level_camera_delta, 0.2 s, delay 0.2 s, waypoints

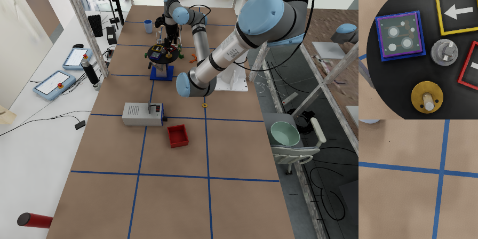R -74 851 1883, 4 100 -2, -7 3 100, 87. L -39 757 1084, 1 100 1, 47 -1 89, 88. Camera 1048, 1 83 55, 100 -1 0

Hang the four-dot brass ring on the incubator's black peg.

L505503499499493501500
